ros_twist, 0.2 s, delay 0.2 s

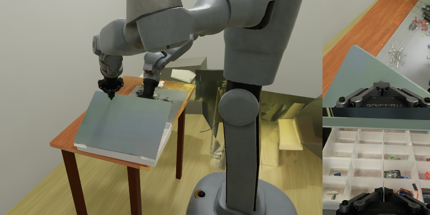R 382 161 42, -5 71 -71, 100 7 1, 2. L 487 210 164, 32 -39 -86, -77 -63 0, 0. Camera -34 991 648, 31 -81 -50, -93 -36 0

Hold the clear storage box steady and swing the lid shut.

right_twist: {linear: {x: -0.001, y: -0.004, z: 0.002}, angular: {x: 0.00, y: 0.00, z: 0.00}}
right_gripper: {position: 0.018}
left_twist: {linear: {x: -0.001, y: -0.015, z: -0.037}, angular: {x: 0.01, y: 0.01, z: -0.01}}
left_gripper: {position: 0.000}
